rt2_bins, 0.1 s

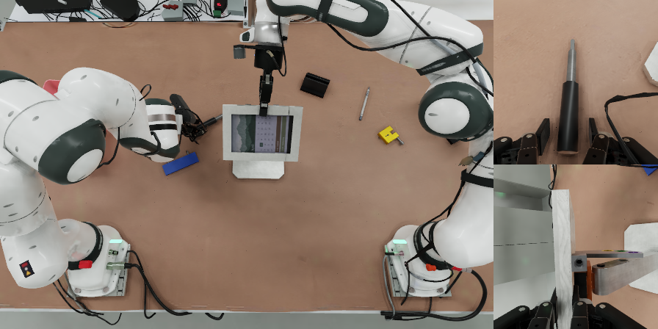R 340 -15 314, -75 8 -65, 66 -1 -75, 18. L 449 209 20, 36 -55 -75, -83 -56 1, 48. Camera -96 30 1036, 36 0 -93, 0 -100 0

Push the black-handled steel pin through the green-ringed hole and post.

0 128 128 128 128 128 128 255 129 128 127 128 128 127 232
